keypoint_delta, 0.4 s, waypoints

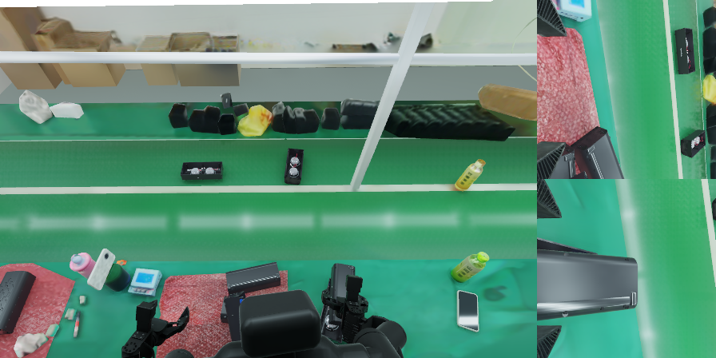R 269 1109 356, 8 77 63, 99 2 -16, 108. L -335 1039 302, 16 59 79, 98 0 -20, 108. Camera 1244, -1 77 64, 100 1 0

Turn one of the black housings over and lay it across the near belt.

R500503496504508494504503491
